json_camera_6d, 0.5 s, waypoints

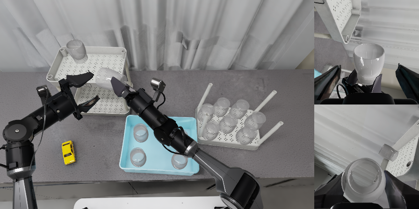R -130 -71 622, -70 -68 23, 22 10 97, 60. L -207 -54 601, 61 -57 56, 4 -68 -73, 93. Camera 852, 0 -52 -85
{"right": {"position": [-0.130, -0.071, 0.622], "rotation": [0.683, -0.726, -0.078, 0.217, 0.100, 0.971], "gripper": 0.060}, "left": {"position": [-0.207, -0.054, 0.601], "rotation": [-0.793, -0.467, 0.391, 0.038, -0.679, -0.734], "gripper": 0.093}}

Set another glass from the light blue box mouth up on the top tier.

{"right": {"position": [-0.129, -0.072, 0.622], "rotation": [0.684, -0.726, -0.076, 0.215, 0.101, 0.971], "gripper": 0.049}, "left": {"position": [-0.180, -0.091, 0.626], "rotation": [-0.811, -0.463, 0.359, 0.046, -0.661, -0.749], "gripper": 0.094}}
